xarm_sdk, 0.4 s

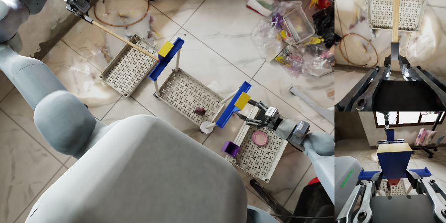R 376 -159 405, 8 91 -41, 100 -8 1, 64. L 401 683 317, 1 -8 -100, -100 0 -1, 20. Camera 91 18 1181, 14 8 -99, 52 -85 0
right.set_servo_cartesian([376.0, -159.0, 405.5, 179.1, -65.9, 86.0])
right.set_gripper_position(536)
left.set_servo_cartesian([400.9, 683.3, 317.0, -179.5, -4.5, -90.0])
left.set_gripper_position(167)

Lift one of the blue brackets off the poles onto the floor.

right.set_servo_cartesian([376.0, -159.1, 405.5, 179.1, -65.9, 86.0])
right.set_gripper_position(235)
left.set_servo_cartesian([367.2, 719.2, 286.7, -181.4, -4.1, -90.3])
left.set_gripper_position(59)
